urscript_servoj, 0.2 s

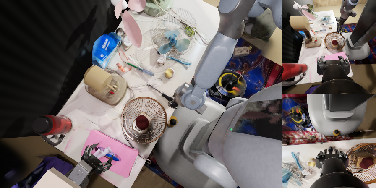R joints -16 66 -91 88 -58 -14 -51, 219 -81 18, 17 0 -99, 4 100 0, 41. L joints 48 -31 3 -88 1 0 68, 347 280 210, -4 -47 -88, -100 9 0, 74. Camera 274 124 1071, 9 -14 -99, -84 -55 0
servoj([-0.2841, 1.1468, -1.5858, 1.5416, -1.0108, -0.2421, -0.8882]) # right
rq_move(153) # right
servoj([0.8419, -0.5324, 0.0569, -1.5329, 0.0232, 0.0022, 1.1901]) # left
rq_move(73) # left

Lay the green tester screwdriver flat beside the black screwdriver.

servoj([-0.2748, 1.1380, -1.5864, 1.5689, -1.0118, -0.2470, -0.9036]) # right
rq_move(150) # right
rq_move(72) # left
